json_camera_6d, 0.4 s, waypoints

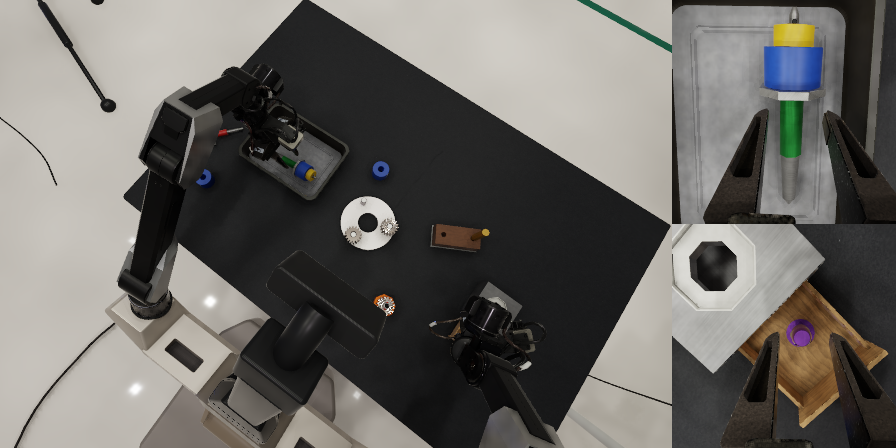R 326 249 764, 50 11 86, 13 97 -20, 32. L -113 -165 842, 44 47 76, -57 81 -17, 33. Camera 855, 0 -22 -98
{"right": {"position": [0.326, 0.249, 0.764], "rotation": [0.858, -0.207, -0.470, 0.127, 0.972, -0.197], "gripper": 0.032}, "left": {"position": [-0.113, -0.165, 0.842], "rotation": [0.697, 0.356, -0.623, -0.567, 0.805, -0.174], "gripper": 0.033}}

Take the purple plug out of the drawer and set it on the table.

{"right": {"position": [0.326, 0.255, 0.789], "rotation": [0.860, -0.209, -0.465, 0.125, 0.971, -0.204], "gripper": 0.032}, "left": {"position": [-0.113, -0.165, 0.842], "rotation": [0.697, 0.356, -0.622, -0.566, 0.806, -0.174], "gripper": 0.034}}
